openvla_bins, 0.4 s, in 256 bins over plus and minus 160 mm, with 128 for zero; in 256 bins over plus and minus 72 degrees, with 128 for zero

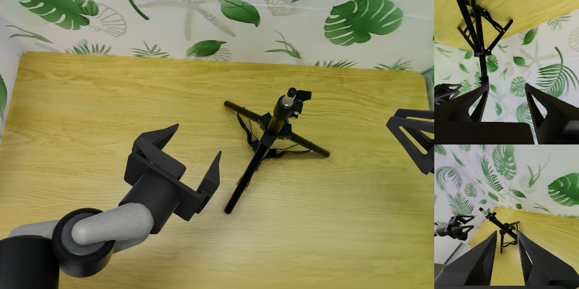R 252 -33 419, -73 -52 44, 65 -34 67, 37. L -32 0 437, 42 -62 66, -84 -54 4, 70. Camera 696, -1 -30 -95

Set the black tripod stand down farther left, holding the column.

128 128 128 128 128 128 108 146 130 134 127 129 127 199
